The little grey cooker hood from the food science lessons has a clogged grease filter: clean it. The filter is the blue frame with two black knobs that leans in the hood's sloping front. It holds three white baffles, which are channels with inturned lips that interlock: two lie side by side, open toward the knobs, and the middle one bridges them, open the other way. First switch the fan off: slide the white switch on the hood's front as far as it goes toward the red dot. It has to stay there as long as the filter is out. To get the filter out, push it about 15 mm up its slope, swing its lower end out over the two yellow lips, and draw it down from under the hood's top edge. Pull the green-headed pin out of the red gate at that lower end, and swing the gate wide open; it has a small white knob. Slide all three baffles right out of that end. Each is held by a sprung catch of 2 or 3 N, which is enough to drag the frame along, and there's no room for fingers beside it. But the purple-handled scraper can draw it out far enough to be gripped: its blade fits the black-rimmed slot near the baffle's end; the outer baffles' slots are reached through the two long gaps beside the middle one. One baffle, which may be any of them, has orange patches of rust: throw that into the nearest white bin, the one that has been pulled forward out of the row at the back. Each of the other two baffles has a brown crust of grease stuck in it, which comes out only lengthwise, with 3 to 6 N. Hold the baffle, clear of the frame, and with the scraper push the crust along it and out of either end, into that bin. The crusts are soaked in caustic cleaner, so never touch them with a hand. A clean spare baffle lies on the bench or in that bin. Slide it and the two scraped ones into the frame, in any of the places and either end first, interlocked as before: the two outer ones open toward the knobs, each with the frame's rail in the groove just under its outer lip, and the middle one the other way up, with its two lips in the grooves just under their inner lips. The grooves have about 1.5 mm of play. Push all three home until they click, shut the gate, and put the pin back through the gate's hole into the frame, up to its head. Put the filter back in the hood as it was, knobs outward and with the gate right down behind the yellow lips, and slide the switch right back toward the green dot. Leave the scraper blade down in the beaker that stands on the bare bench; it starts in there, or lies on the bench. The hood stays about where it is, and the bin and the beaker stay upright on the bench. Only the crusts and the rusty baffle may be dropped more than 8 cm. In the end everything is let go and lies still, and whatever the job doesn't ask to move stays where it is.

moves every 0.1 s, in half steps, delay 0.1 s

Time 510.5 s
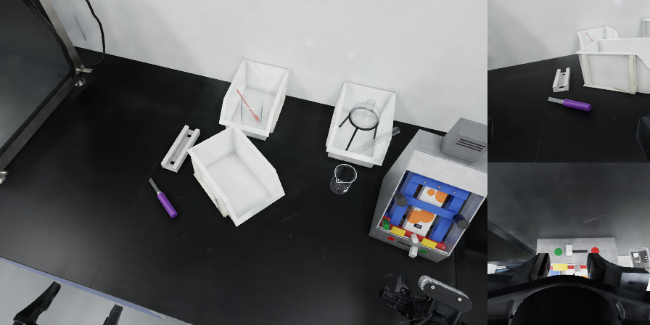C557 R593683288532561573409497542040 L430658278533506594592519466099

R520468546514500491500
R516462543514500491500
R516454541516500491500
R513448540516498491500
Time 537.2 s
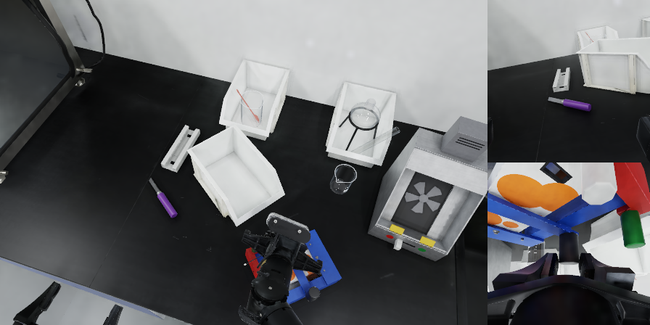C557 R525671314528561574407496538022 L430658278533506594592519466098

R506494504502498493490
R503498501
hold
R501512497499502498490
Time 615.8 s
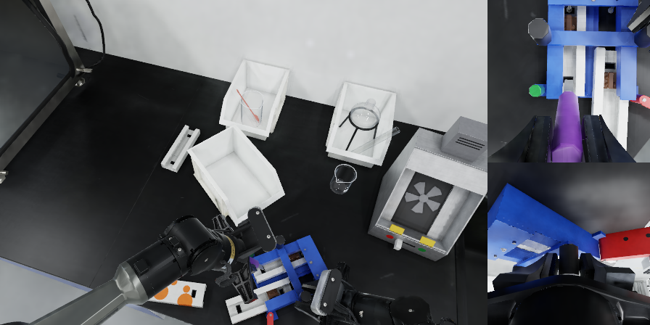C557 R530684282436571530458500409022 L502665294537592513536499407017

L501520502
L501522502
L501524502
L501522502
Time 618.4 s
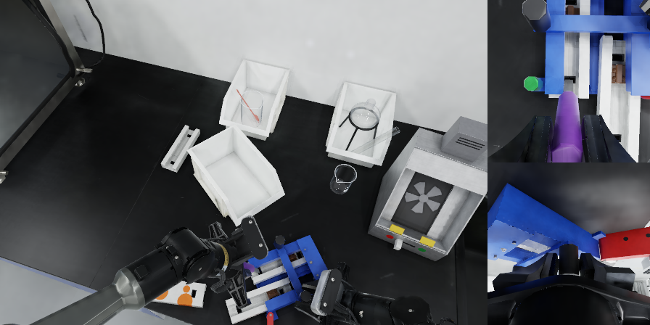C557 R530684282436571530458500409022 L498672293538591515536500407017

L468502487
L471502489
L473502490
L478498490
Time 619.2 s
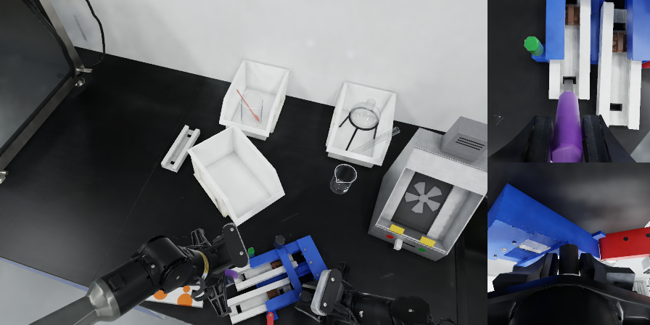C557 R530684282436571530458500409022 L490673291537592514535500406017

L492500496
L497500497
L497500499
hold
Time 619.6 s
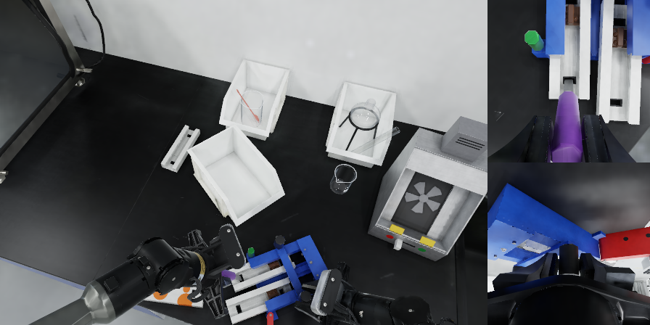C557 R530684282436571530458500409022 L489673290537592515535500406017

R500500500500500500527
R500500500500500500527 L499498498
R518480492500500500521
R536454482
R543442477499502503500
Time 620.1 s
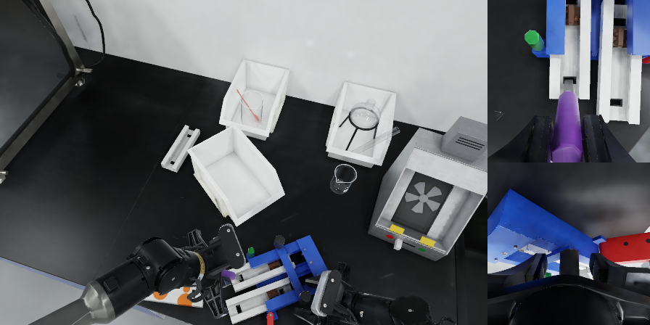C557 R532685281437572529459501409047 L489673290537592515535500406017

R544444481495510491500
R544454485491516478500
R541462497492524469493
R540470508494530464493
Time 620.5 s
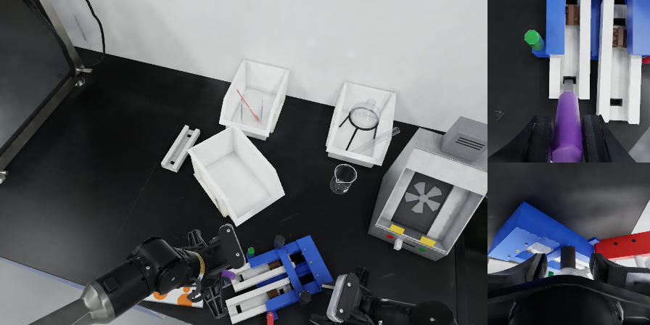C557 R539679277444578528456501410046 L489673290537592514535500406017

R539468521504534463500
R542460530511536465500
R539456540520534470500
R536454545523530475500
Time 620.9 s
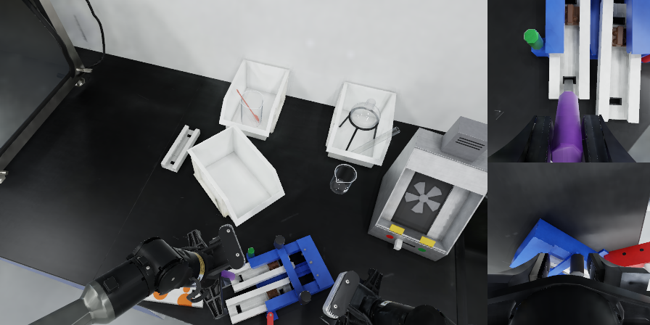C557 R545677277467588533444509418041 L489673290537592514535500406017

R534452552528526478500
R533450554529524480500
R529438562540526480500
R525424568548530480500
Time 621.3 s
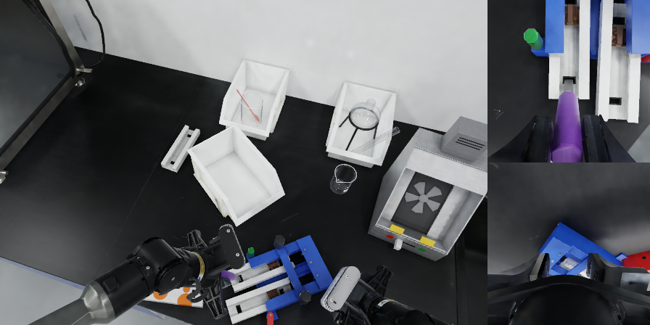C557 R548674282480588542438522425041 L489672290537592514535500406017

R510418575558528483500
R496420575562526490500
R471432571565516499500
R453438568569510504500
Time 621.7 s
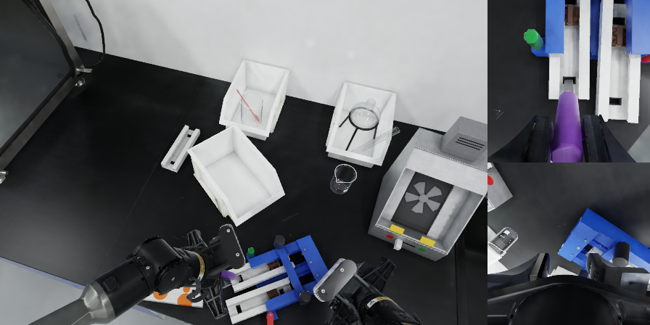C557 R548668288491580560433539437041 L489672290537592514535500406017

R437448557569502511500
R425454548569500517500
R446454541557498513500
R440452528554494518500
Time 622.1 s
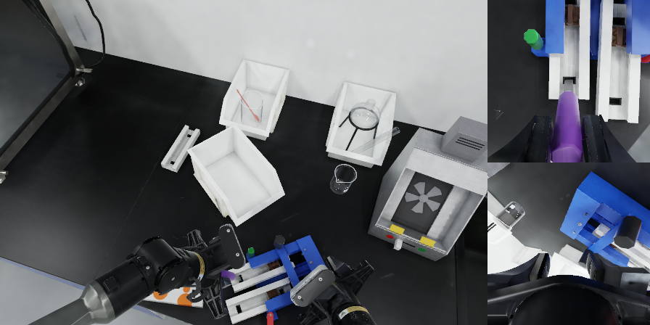C557 R536669293489562578429550450041 L489672290537592514535500406017

R430452517558490521500
R440450516551490519500
R436448504552488523500 L500476500
R432446491551488527500 L500450500
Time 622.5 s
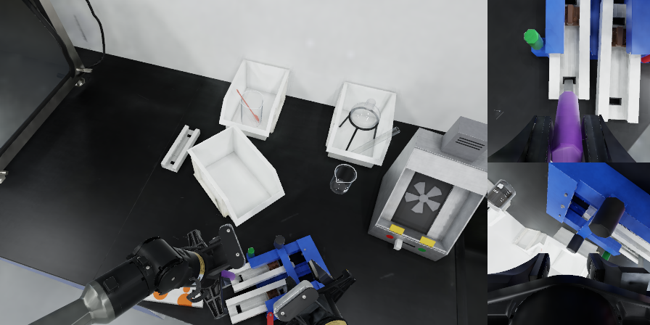C557 R528671292482550585427552454041 L489672290537592514536500407017

R441444494546488525500 L500454500
R443438487544488525500 L488444502
R445434480546488529500 L478436505496500501490
R446436478543486528500 L475434506
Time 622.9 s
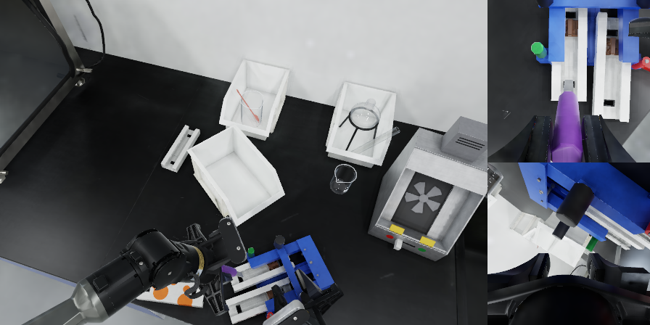C557 R521672287475540588426551456041 L490664291538591514536500407017

R444432466545484534500 L499446503491500491490
R444428459546484535500 L523462494486502484490
R451428466542484532500 L531476492485502482490
R465428484536490526500 L539496489486502484490
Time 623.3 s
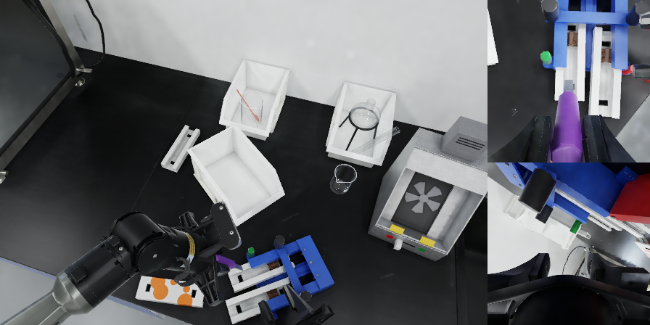C557 R513671279464526590424547456041 L490653291545589511536493407017

R478432499530494520500 L540512487487500487490
R485438505525496517500 L542518488490500489490
R487440506525496517500 L539516491492500490490
R487440506525496517500 L535516491493500492490
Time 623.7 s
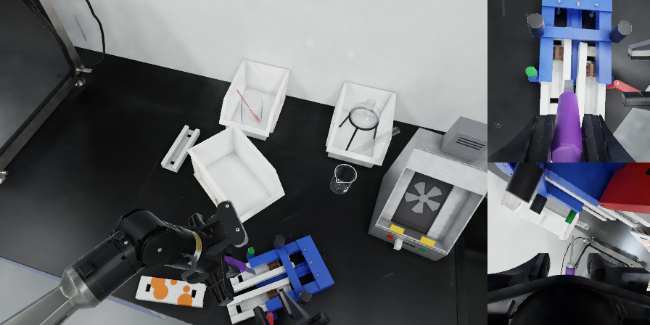C557 R512670278463523590423546457041 L495654290549587507536487408017

R485440507524496515500 L530514490494500494490
R487446506523496513500 L528514491494498494490
R489454506520496510500 L527512491493498492490
R491460505517496507500 L527510491493498492490
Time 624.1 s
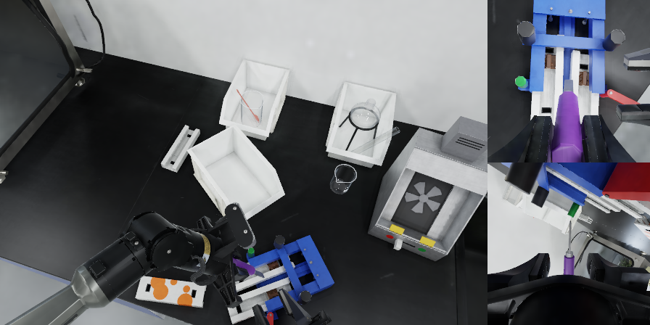C557 R512666278462518591421545458041 L498656290551586506536485408017

R493472504512498504500 L523512492494500494490
R497482503507500502500 L518510492494500496490
R499490503 L513508494
R501496504 L511506494
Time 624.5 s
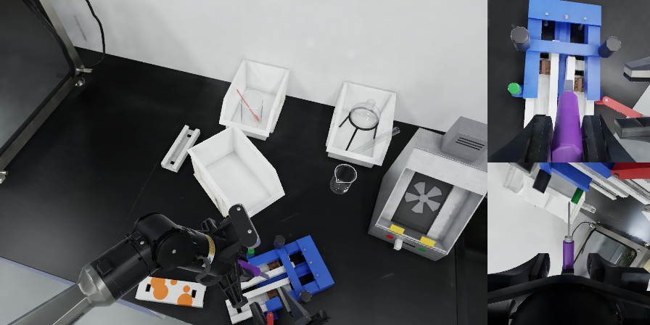C557 R510663279460512591421545460041 L500657289553585504536482409017

R503498501 L509504495
L509506495
L509506495
L507504496
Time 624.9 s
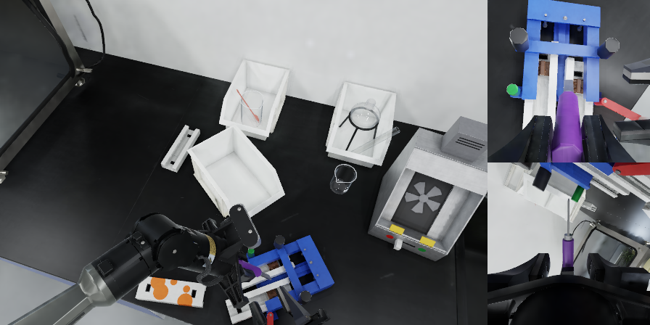C557 R510662279460511591420545460041 L501657289553585504536482409017

L503504497
L501504497
hold
hold
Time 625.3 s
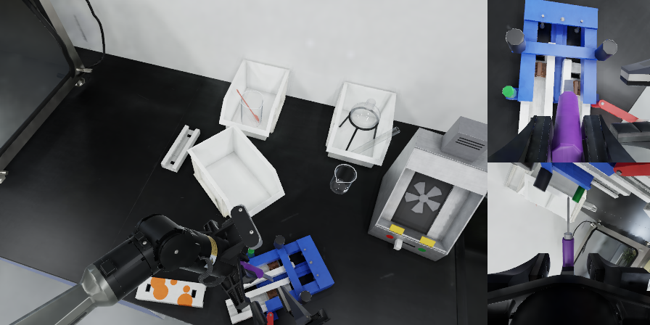C557 R511662279461511591420545460041 L502657289554584503537480409017

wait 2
R492500520
R485500537
R482504546501500502500
R484510539
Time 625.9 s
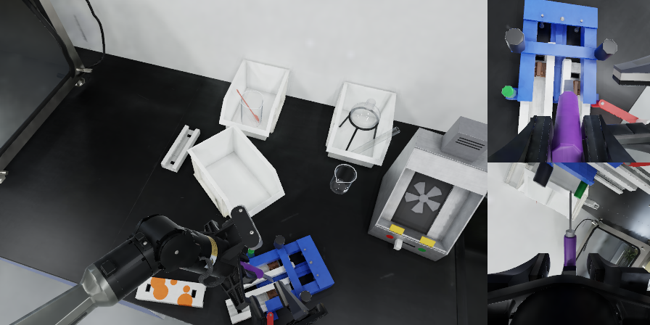C557 R508661283461509591420546461041 L502657289554584503536480409017

R487512532
R490508527
R491508524
R492508521
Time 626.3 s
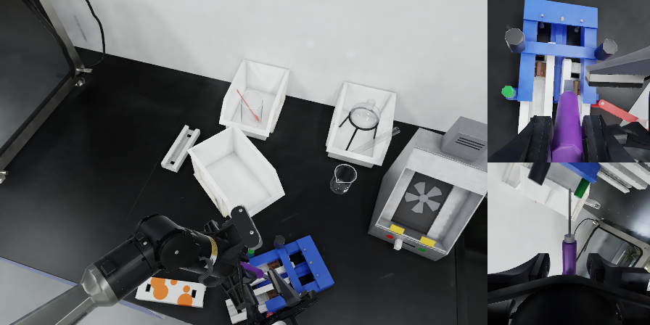C557 R507662287461509591420546461041 L502657289554584503536480409017

R494508521
R494508521
R494508521
R497506516
